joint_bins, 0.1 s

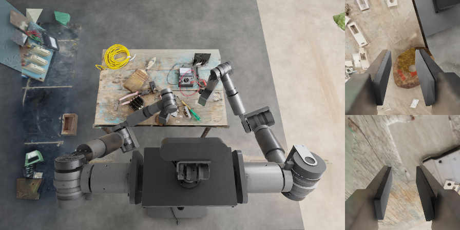R joints 148 -91 -118 -68 27 120 -27, 482 -163 64, 0 -1 -100, 84 -54 0, 22. L joints -117 -105 154 -98 -22 121 36, 373 67 70, -1 -1 -100, -93 36 1, 21. Camera -43 55 1203, 35 -1 -94, 0 -100 1

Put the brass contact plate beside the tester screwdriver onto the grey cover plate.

125 118 127 127 122 130 125 65 127 140 124 118 122 129 141 66
